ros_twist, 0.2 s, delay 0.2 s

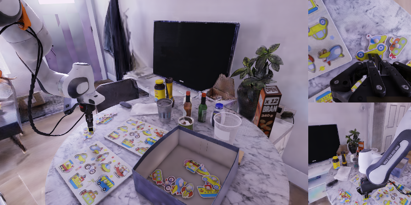R 482 336 61, -10 7 -99, 48 88 2, 12. Camera 147 -421 599, 66 58 -48, 64 -77 -6

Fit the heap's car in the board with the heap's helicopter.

twist: {linear: {x: -0.118, y: -0.098, z: -0.066}, angular: {x: -0.06, y: -0.17, z: 0.04}}
gripper: {position: 0.000}
